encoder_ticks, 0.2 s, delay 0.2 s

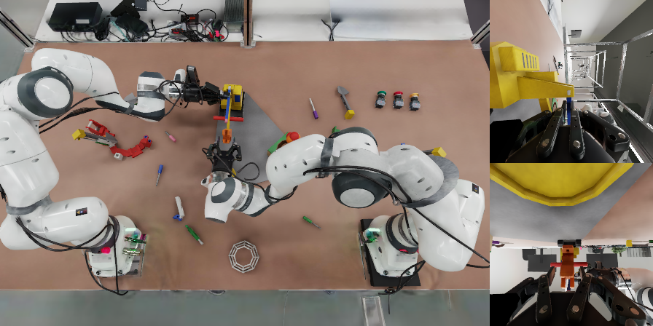R joints 59 56 26 -90 -104 89 -40, 369 102 107, 97 -7 -22, 7 100 0, 55. L joints 13 46 -35 -109 -83 116 61, 530 98 180, -7 -100 -2, -1 -2 100, 9. Camera -83 20 1058, 34 0 -94, 0 -100 0
2719,2684,2340,1029,863,3063,1589,55,2195,2577,1654,812,1104,3368,2743,9

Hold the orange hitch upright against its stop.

2716,2684,2344,1031,870,3063,1586,13,2196,2593,1654,823,1110,3353,2759,0
